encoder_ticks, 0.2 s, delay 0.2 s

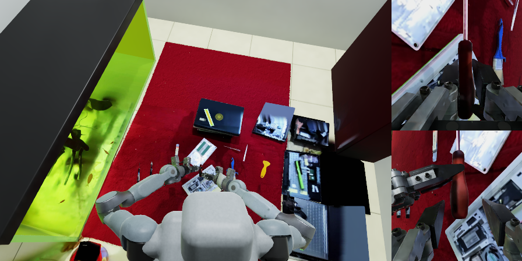R joints -56 51 -23 93 90 -15 13, 388 -18 105, 44 60 -67, 0 -75 -67, 44. L joints 36 -52 39 -83 -105 19 -11, 431 -1 99, 31 -64 -71, -1 -74 67, 15. Camera 1 50 1538, 44 -1 -90, 0 -100 1
1414,2630,1783,3105,3073,1882,2193,44,2462,1461,2495,1105,854,2264,1924,15

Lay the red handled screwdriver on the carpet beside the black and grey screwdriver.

1417,2600,1793,3144,3094,1853,2229,40,2451,1542,2497,1050,859,2287,1839,0
